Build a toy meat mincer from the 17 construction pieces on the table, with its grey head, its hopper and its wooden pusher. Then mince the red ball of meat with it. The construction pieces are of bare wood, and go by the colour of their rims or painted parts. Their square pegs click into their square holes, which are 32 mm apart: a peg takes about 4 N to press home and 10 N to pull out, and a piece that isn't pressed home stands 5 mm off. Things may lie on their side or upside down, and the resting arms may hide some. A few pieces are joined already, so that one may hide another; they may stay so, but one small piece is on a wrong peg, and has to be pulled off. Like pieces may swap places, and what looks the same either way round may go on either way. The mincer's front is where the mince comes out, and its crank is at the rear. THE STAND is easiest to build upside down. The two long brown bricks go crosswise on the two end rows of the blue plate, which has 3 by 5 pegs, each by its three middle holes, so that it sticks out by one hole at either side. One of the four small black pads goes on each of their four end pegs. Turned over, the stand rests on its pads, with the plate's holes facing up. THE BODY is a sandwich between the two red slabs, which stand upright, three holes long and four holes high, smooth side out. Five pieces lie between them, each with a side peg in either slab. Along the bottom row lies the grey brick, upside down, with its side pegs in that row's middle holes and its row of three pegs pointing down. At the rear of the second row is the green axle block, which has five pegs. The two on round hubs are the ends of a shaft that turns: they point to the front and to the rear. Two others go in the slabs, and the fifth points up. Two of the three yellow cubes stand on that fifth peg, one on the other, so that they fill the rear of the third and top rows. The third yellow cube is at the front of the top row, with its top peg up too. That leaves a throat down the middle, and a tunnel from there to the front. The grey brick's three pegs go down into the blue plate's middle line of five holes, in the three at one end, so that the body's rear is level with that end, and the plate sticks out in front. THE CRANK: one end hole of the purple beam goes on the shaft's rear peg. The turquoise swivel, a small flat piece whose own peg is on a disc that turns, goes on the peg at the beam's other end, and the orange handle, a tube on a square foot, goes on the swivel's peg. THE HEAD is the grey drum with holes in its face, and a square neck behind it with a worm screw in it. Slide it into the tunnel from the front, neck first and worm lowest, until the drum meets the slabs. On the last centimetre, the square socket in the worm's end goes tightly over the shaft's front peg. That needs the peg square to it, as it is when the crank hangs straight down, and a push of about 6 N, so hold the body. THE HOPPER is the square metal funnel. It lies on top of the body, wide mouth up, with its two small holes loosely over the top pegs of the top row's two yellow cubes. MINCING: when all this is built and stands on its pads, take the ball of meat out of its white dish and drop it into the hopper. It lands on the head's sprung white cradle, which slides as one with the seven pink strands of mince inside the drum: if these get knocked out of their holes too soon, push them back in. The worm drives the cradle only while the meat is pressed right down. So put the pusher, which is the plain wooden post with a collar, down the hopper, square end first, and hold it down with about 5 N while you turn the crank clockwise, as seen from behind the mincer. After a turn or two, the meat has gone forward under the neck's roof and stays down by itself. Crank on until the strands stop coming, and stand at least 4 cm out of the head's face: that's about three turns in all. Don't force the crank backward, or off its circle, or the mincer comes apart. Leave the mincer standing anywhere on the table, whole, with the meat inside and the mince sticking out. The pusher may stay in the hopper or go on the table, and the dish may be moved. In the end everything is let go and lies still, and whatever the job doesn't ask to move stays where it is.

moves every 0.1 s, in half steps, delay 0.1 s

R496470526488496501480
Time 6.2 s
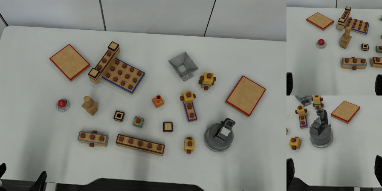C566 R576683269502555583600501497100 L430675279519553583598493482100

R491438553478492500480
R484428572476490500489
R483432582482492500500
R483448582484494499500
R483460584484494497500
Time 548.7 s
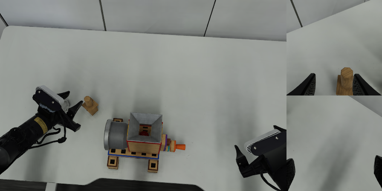C566 R571672300489567574588472539098 L450700336548549573580509441045

L509532491489502493500
L510532497492502495500
L508528501493502495500
L510524499496502496500
L510522499496502496500
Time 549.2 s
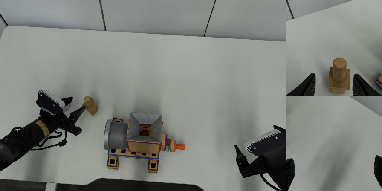C566 R571672300489567574588472539098 L451706335552551569580502439045

L510522499496500496500
L508522499496500496500
L506516497
L504512498
L502508498
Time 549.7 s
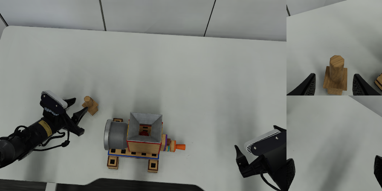C566 R571672300489567574588472539098 L453708335552551568580500439045

L502508498
L502508498
L502506498
L502504498
hold
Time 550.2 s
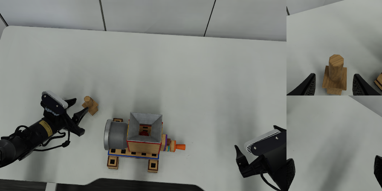C566 R571672300489567574588472539098 L453709335553551568579499439045

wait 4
L507506507
L513510515
L511508515
L510502521502500500500
L510500523
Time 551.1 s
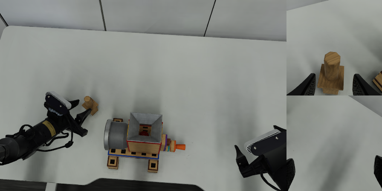C566 R571672300489567574588472539098 L455711335553552567579498439045

L512500525
L508498519
L508498519
L508498519
L510498521
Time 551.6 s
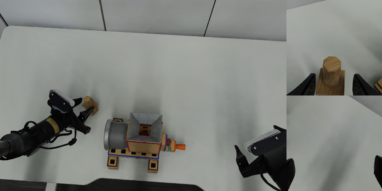C566 R571672300489567574588472539098 L457713337553553567579497439045

L510498521
L506496518
L503494514
L501492512
L501492512
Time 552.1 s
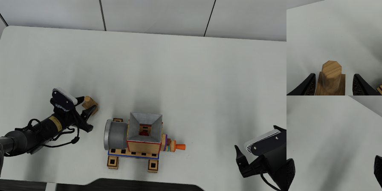C566 R571672300489567574588472539098 L458714339553553567579497439045

L501492510504502500460
L501490510504502500460
L501492508502502500469
L500496504502502500480
L500498502500500500480
